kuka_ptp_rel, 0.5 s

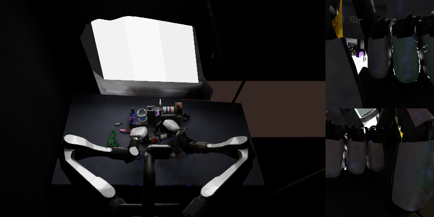R joints -44 -77 63 23 48 -42, 406 23 91, -15 97 -20, -98 -17 -9, 8, tips 30 89 67, 32 55 71, 19 75 5, 35 73 -7, 50 72 -24. L joints 41 -71 43 101 65 -75, 381 64 36, 17 -76 -62, 97 24 -3, 17, tips 39 -99 65, 37 -56 67, 19 -76 8, 34 -74 -5, 46 -74 -24. Camera -130 -3 1137, 57 -1 -82, 0 -100 2

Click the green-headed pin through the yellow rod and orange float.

R: PTP_REL {A1 0.09, A2 0.03, A3 0.24, A4 -0.53, A5 -0.45, A6 0.69}
R: GRIP(0.0)
L: PTP_REL {A1 0.85, A2 0.27, A3 2.64, A4 0.98, A5 -2.84, A6 -1.48}
L: GRIP(0.0)
L: SET_thumb({thumb_x 0.1, thumb_y 9.3, thumb_z -2.4})
L: SET_index({index_x -1.4, index_y -7.9, index_z -2.7})
